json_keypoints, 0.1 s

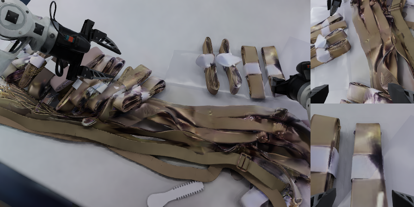R 607 -383 70, 64 17 -75, 26 -97 0, 55. L 488 124 264, 5 -76 -64, -95 16 -26, 58. Camera 154 -36 924, 35 5 -94, 14 -99 0
{"right": {"points": [530.3, -403.3, 159.7, 597.2, -346.6, 69.6, 616.5, -419.4, 69.6]}, "left": {"points": [482.9, 215.3, 341.4, 451.3, 130.1, 253.8, 525.5, 117.2, 274.4]}}

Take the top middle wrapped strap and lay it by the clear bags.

{"right": {"points": [518.4, -405.7, 197.4, 586.4, -349.5, 107.7, 605.5, -422.8, 108.2]}, "left": {"points": [482.9, 215.4, 341.2, 451.2, 130.3, 253.6, 525.5, 117.3, 274.1]}}
